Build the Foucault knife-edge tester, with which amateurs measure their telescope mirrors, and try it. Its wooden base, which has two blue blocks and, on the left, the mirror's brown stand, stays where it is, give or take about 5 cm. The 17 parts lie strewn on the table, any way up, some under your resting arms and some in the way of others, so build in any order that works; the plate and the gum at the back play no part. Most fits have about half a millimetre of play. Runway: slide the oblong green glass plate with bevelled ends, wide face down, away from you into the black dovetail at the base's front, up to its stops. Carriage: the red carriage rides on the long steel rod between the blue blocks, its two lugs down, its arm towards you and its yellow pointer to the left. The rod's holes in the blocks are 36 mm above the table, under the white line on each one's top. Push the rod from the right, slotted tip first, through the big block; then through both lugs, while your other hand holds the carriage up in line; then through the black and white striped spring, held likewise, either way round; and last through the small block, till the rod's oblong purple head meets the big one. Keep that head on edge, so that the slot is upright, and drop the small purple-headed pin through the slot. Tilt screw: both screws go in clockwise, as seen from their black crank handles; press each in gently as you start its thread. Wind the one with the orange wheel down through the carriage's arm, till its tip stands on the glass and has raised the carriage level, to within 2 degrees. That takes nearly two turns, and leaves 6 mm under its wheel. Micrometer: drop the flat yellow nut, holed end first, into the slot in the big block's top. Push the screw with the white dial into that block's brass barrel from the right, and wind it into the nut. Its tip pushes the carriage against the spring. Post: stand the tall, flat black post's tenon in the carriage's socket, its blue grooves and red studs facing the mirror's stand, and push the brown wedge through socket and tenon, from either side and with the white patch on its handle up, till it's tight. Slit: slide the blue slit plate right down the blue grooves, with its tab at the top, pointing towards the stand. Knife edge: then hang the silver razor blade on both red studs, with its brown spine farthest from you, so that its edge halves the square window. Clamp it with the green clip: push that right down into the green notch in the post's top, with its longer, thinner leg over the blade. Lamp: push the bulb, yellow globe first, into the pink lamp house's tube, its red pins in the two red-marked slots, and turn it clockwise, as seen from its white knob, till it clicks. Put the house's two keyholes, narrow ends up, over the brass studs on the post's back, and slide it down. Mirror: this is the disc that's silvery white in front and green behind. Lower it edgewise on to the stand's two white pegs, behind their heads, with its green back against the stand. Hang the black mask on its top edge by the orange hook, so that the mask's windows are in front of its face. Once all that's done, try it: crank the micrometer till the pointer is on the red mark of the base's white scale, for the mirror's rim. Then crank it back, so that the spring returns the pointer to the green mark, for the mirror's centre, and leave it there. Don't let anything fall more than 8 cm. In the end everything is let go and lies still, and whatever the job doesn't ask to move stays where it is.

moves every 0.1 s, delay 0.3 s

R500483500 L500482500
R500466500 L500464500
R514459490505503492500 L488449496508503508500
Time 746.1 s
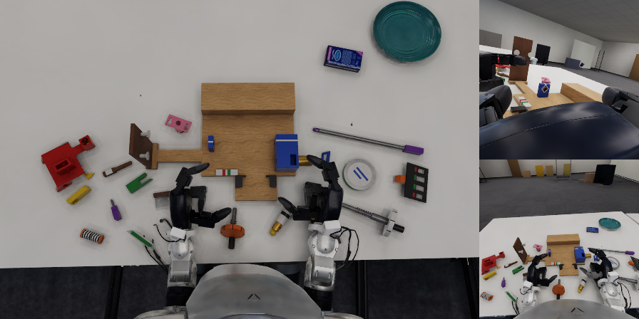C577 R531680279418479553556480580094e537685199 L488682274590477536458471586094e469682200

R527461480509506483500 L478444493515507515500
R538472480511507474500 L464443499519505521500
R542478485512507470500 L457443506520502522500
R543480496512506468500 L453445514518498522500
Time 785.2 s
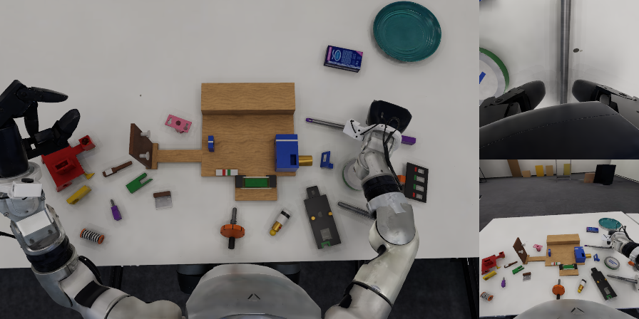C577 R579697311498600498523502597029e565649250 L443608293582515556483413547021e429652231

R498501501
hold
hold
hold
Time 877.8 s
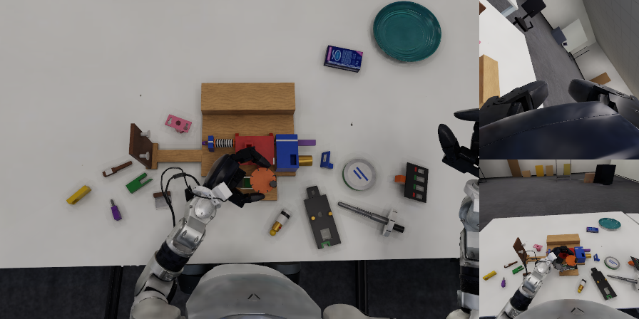C577 R576615289420504560530416546021e586634213 L514681279595527484520490598054e457680225

L501490499
L501492499
L501494499
L501495500
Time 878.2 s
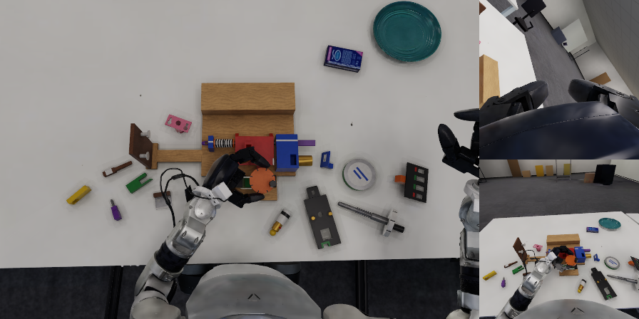C577 R576615289420504560530416546021e586634213 L513681279595527484519491598054e457680226

L501495500
L501495500
L501496500
L501497500
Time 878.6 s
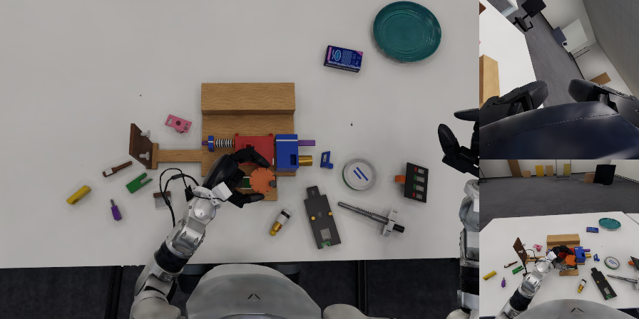C577 R576615289420504560530416546021e586634213 L513680279595527484519491598054e457680226

hold
hold
L498500499500500502490
L496500499499499504490
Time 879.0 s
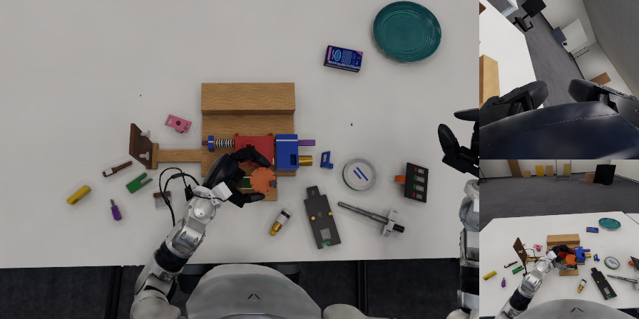C577 R576615289420504560530416546021e586634213 L514679279595527484519490598054e457680226

L497500499499500503490
hold
hold
hold
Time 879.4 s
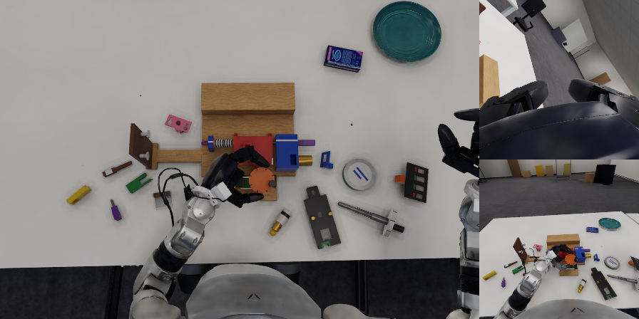C577 R576615289420504560530416546021e586634213 L513678278594529484519490598054e457680226

L499502500
L499502500500499501490
L499502500
L499502500
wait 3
L499503500
L500504500
L500504501
L500505501
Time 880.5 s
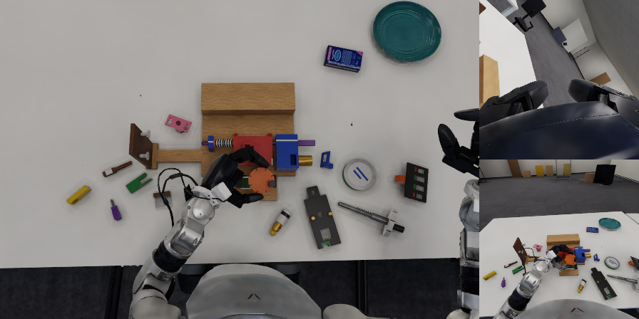C577 R576615289420504560530416546021e586634213 L513679278594530484519490598054e456679227

L500505501
L500505501
L500505501
L500505501
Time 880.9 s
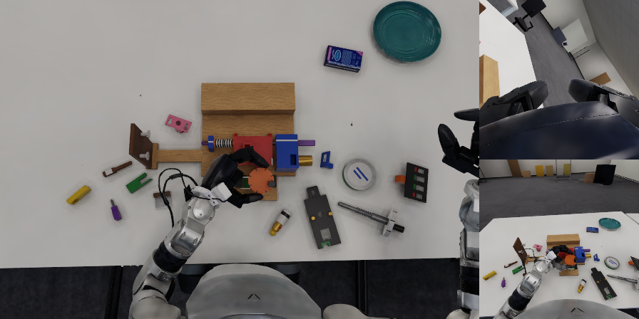C577 R576615289420504560530416546021e586634213 L513679278594530484519490598054e456680226

L500505501
L500505501
L500504500
L500503500
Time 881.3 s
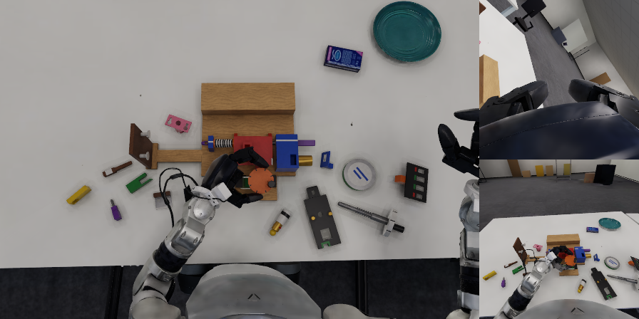C577 R576615289420504560530416546021e586634213 L513681279594530484519490598054e456680226

L500503500
L500502500
L500500500500500500490
hold
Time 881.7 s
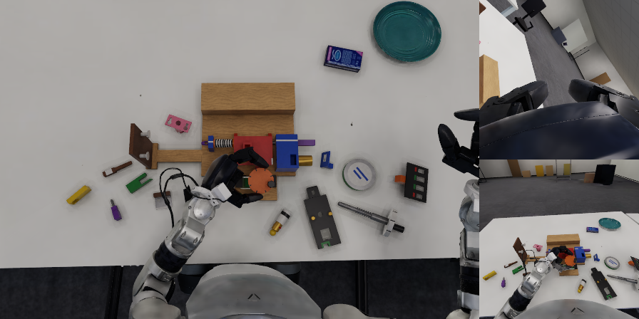C577 R576615289420504560530416546021e586634213 L513681279594530485519490598054e456680226

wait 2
L500500500500500500520
L500500500500500500520
L500500500500500500511
L501499500500500500509
L501499500501500500507
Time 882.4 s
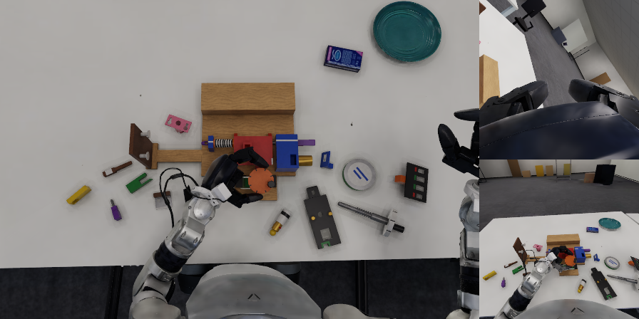C577 R576615289420504560530416546021e586634213 L513681279594530485519489598054e456680226

L501498500501500499506
L501498501501500499505
L500499500500500499505
L500500500500500500505
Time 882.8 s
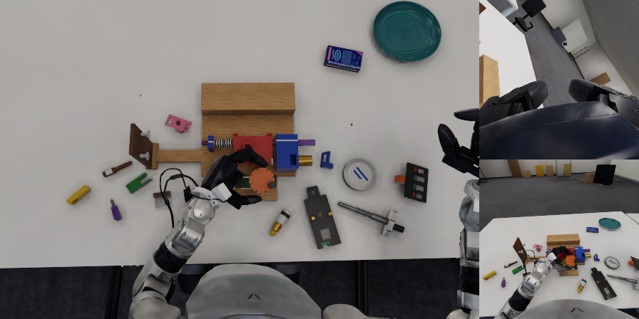C577 R576615289420504560530416546021e586634213 L513682279594530485519490598062e456680225

L500499500
L500499500
hold
L490493502
L481486503501501500500
L486473501506512502500
L497464499512522505500
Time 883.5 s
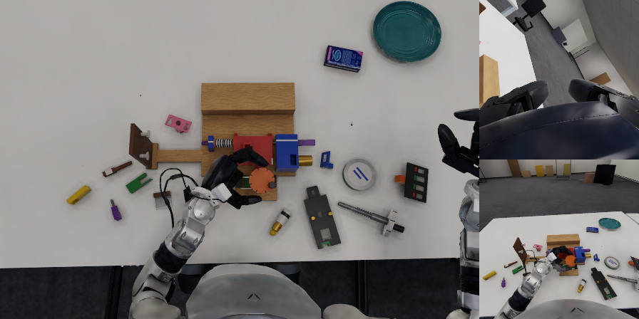C577 R576615289420504560530416546021e586634213 L512682279594531485519490598063e456679226

L507466497514529510500
L512473495514531513500
L513488496511530519471
L513497496510529522471
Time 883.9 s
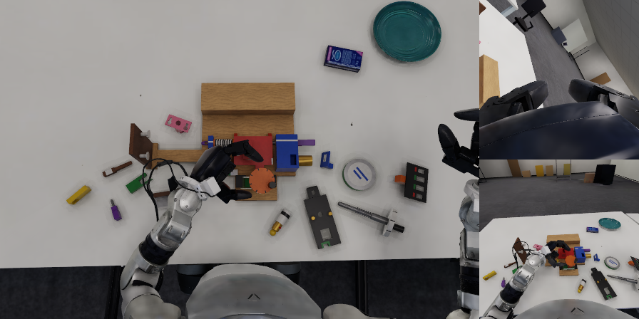C577 R576615289420504560530416546021e586634213 L509672279589537473535481592063e451675232

L510508497508525525480
L508514499508521526491
L506519500505514521500
L505521500504509515500
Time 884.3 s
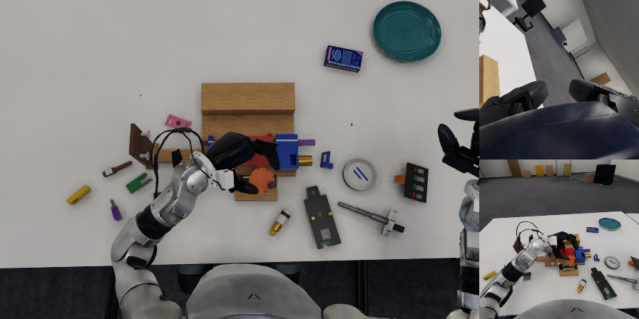C577 R576615289420504560530416546021e586634213 L514667277563560451571480567045e450665245

L502514501502504508500
L500504503502501503500
L499498505
L499496505
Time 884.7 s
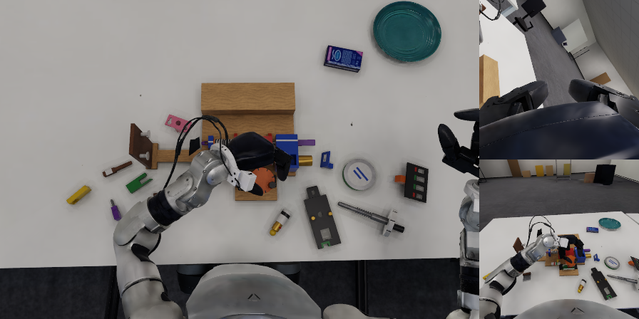C577 R576615289420504560530416546021e586634213 L517673275538575446586494551040e453660251

L499497505
L499496505
L499496504
L499497503
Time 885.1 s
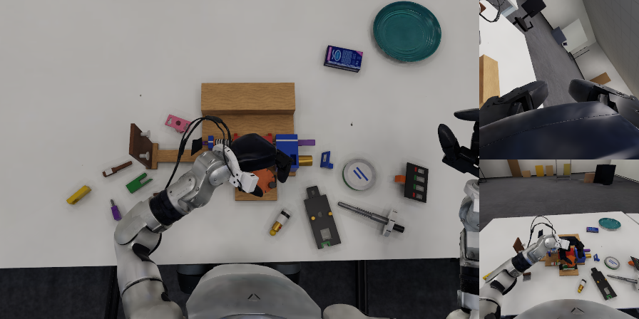C577 R576615289420504560530416546021e586634213 L517675275535576445586496550040e453660251

L499499502
hold
hold
hold
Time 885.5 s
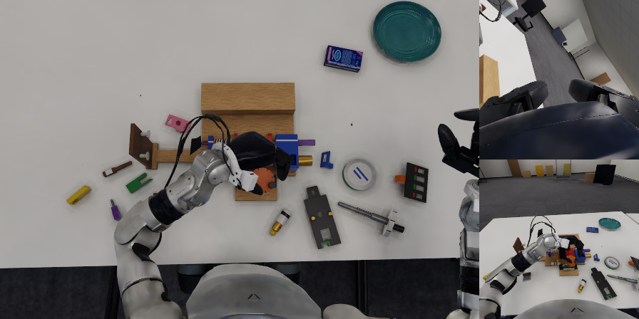C577 R576615289420504560530416546021e586634213 L517674276536576446586495551040e453660251

L501502499
L501505499
L502507498
L503509497
L503510497
L502510497
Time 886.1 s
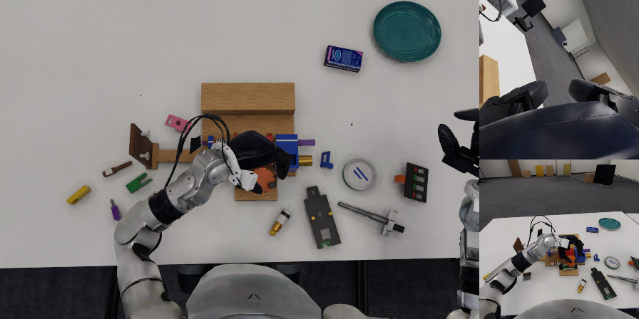C577 R576615289420504560530416546021e586634213 L517674276536577447586494551040e454660251

L502509497
L502509497
L502507497
L501505498
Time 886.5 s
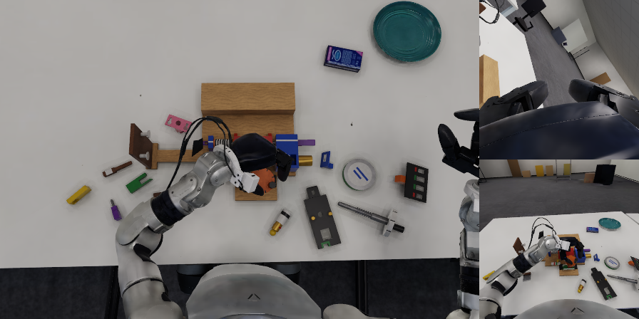C577 R576615289420504560530416546021e586634213 L518676275536577447586494551040e454661251

L501503498
L501503498
L501503498
L501503498
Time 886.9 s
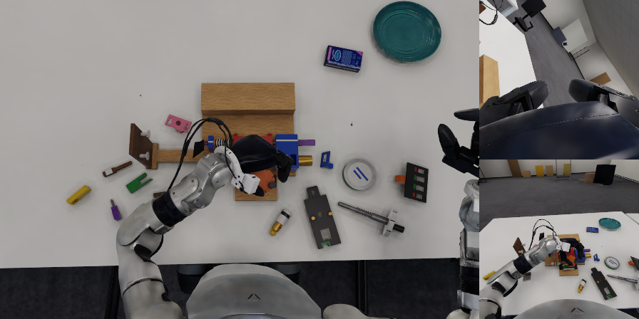C577 R576615289420504560530416546021e586634213 L518678275536577447586494551040e454662250

L501502498
hold
L500500499500499500463
L500500500500499500463
L500500499500500500476
L500500500500500500491
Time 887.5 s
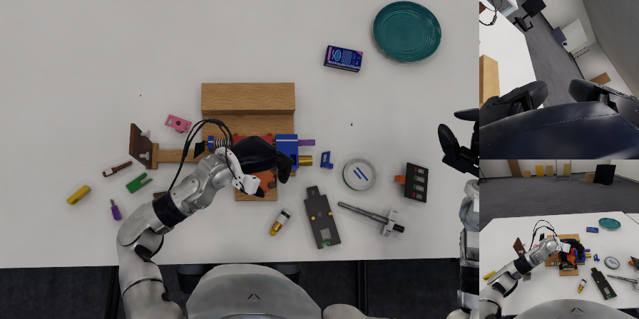C577 R576615289420504560530416546021e586634213 L518679275536577447586495551033e454662250

L500500500500500500492
L500499500500500500492
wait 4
L497501496
L494502493
L491503492
L489502494
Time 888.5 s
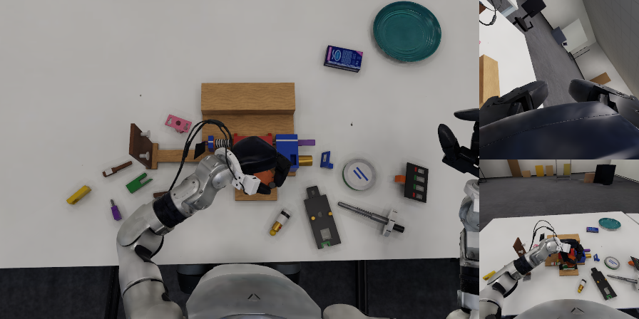C577 R576615289420504560530416546021e586634213 L518679275537576447585495552013e454662250

L488502496
L487502497
L487501501
L486501503
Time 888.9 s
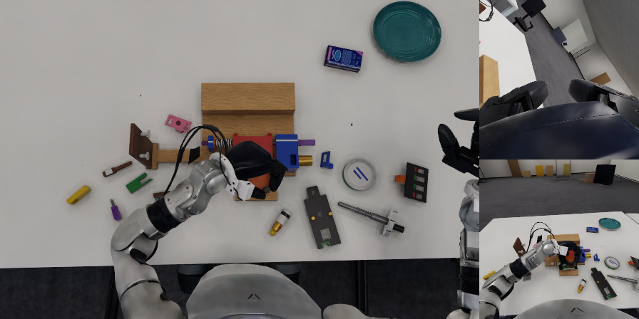C577 R576615289420504560530416546021e586634213 L515679272536577447586495551013e451663248

L488501506
L489501508
L491500510
L491500512
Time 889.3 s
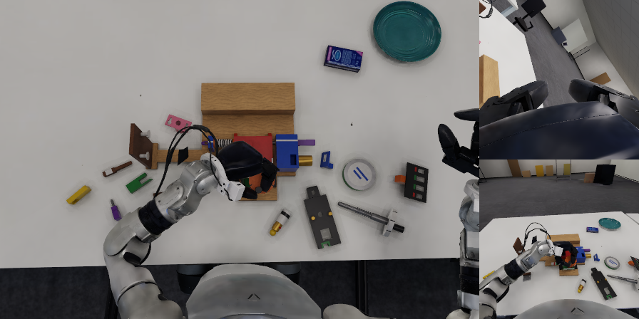C577 R576615289420504560530416546021e586634213 L511679273536577448586495551013e448662246

L494500514
L497500515
L500501514
L502501513
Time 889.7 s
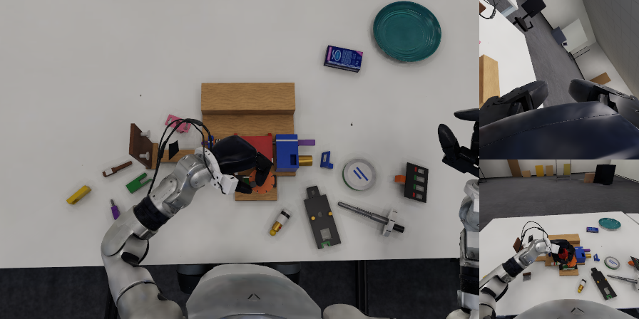C577 R576615289420504560530416546021e586634213 L508679276536577448586494551013e448661247

L505501511
L507501510
L509501508
L510502506
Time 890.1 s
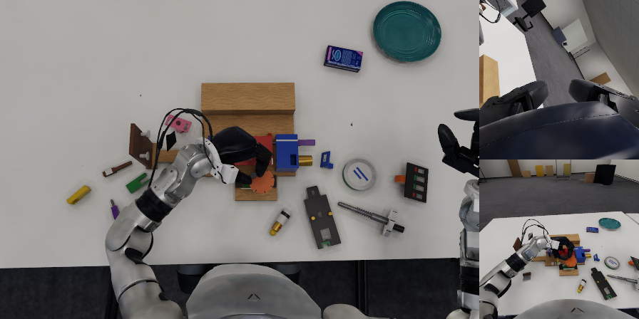C577 R576615289420504560530416546021e586634213 L509679281537577448586494551013e450660249

L511502503
L512502502
L511502499
L511502497
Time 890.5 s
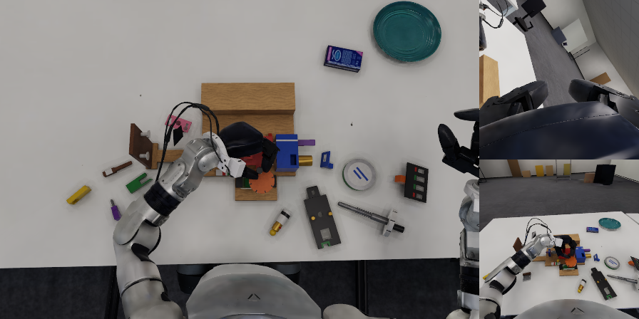C577 R576615289420504560530416546021e586634213 L512679283537576447586494551013e453660251

L509502494
L509503491
L507502489
L505503488
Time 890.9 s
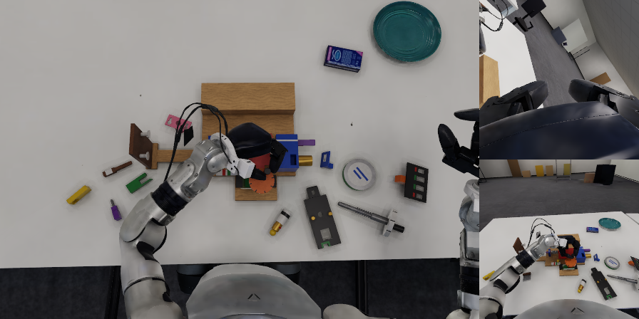C577 R576615289420504560530416546021e586634213 L517680282537576447585494552013e456660252

L502502488
L499502488
L496502489
L494501489
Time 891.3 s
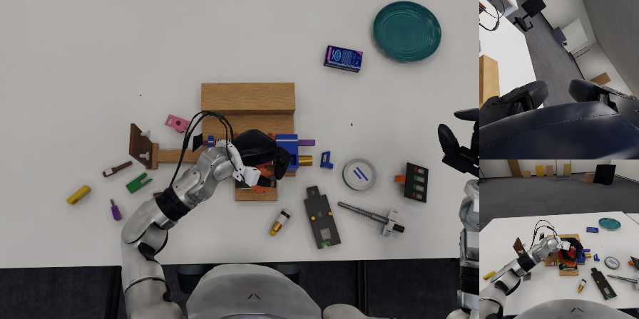C577 R576615289420504560530416546021e586634213 L519680278537576447585495552013e456662251

L492501491
L490501492
L489500495
L487500497
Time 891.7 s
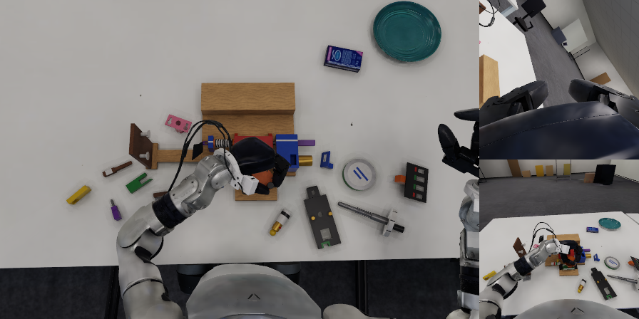C577 R576615289420504560530416546021e586634213 L517681274537576447585495552013e453663249

L487500500
L487499502
L488499505
L488499508
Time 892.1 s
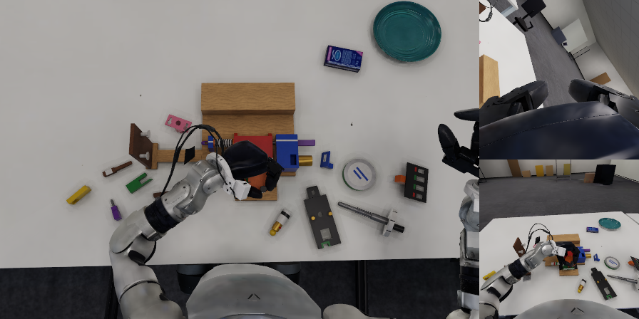C577 R576615289420504560530416546021e586634213 L513681273536577448586495551013e450663247

L490499511
L491499513
L494499514
L496499515
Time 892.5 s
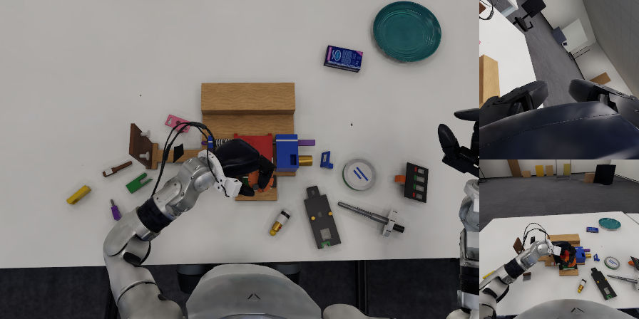C577 R576615289420504560530416546021e586634213 L510681274536577447586495551013e448662246

L499500515
L502500514
L504500513
L506500512
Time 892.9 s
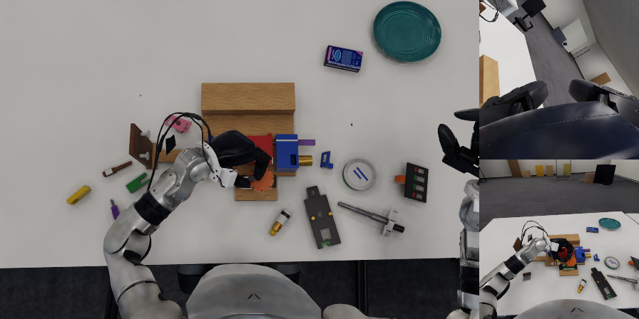C577 R576615289420504560530416546021e586634213 L508680279536577448586495551013e449661248

L508500510
L510501508
L511501505
L512500504
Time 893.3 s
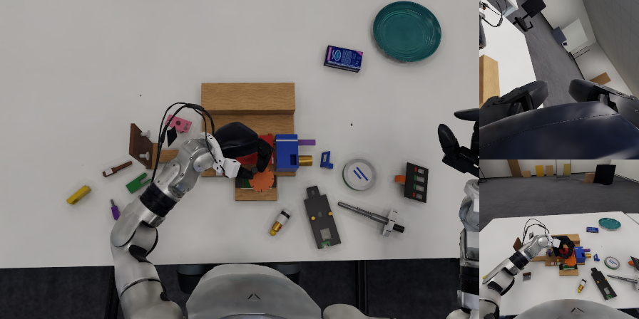C577 R576615289420504560530416546021e586634213 L510680283536577447586495551013e452660251

L508500502
L507501500
L506500499
L507500497
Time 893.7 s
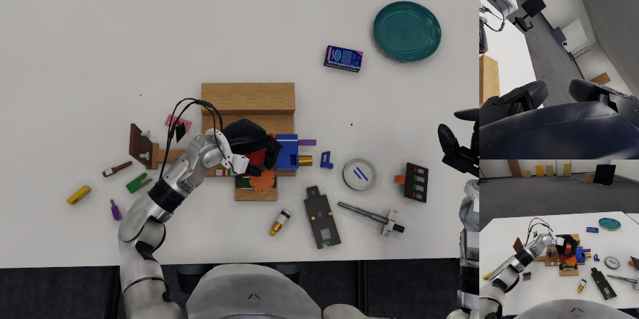C577 R576615289420504560530416546021e586634213 L514680284537576447586495551013e456659253

L507500496
L507500495
L507500494
L505500495
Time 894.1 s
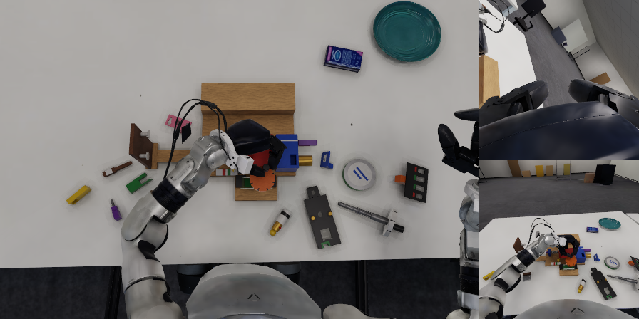C577 R576615289420504560530416546021e586634213 L516680284537576447585495552013e457660253

L504500496
L503500497
L503500497
L502500498
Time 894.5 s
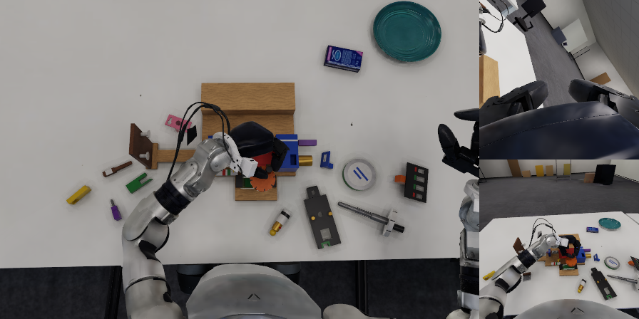C577 R576615289420504560530416546021e586634213 L517680283537577448585495553013e457660253

L502500498
L501500498
hold
hold
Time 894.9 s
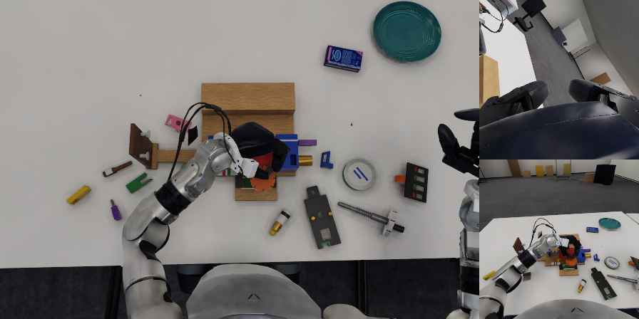C577 R576615289420504560530416546021e586634213 L518680283537577447585495552013e457660253

hold
hold
hold
hold
